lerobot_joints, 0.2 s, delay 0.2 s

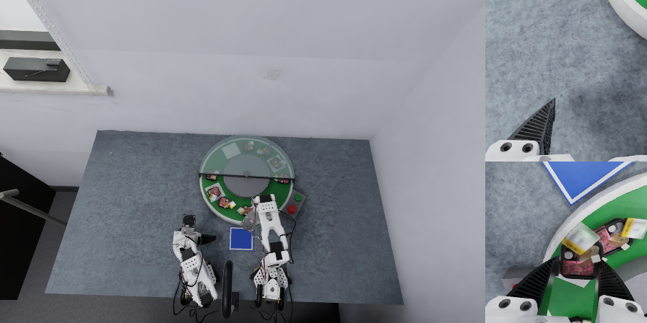R joints -16 -2 9 82 47, 193 -73 73, 3 -2 -100, 59 81 0, 37. L joints -33 -104 89 67 -116, 126 173 40, 56 28 -78, 9 -96 -28, 113. Camera -82 -7 974, 46 0 -89, 4 -100 2
{"right_j1.pos": -16.3, "right_j2.pos": -1.6, "right_j3.pos": 9.5, "right_j4.pos": 81.7, "right_j5.pos": 46.9, "right_grip.pos": 32, "left_j1.pos": -33.4, "left_j2.pos": -104.4, "left_j3.pos": 89.3, "left_j4.pos": 66.6, "left_j5.pos": -115.8, "left_grip.pos": 100}

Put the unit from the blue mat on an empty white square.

{"right_j1.pos": -6.1, "right_j2.pos": 15.9, "right_j3.pos": -9.7, "right_j4.pos": 84.2, "right_j5.pos": 56.3, "right_grip.pos": 22, "left_j1.pos": -33.4, "left_j2.pos": -104.4, "left_j3.pos": 89.3, "left_j4.pos": 66.6, "left_j5.pos": -115.8, "left_grip.pos": 100}
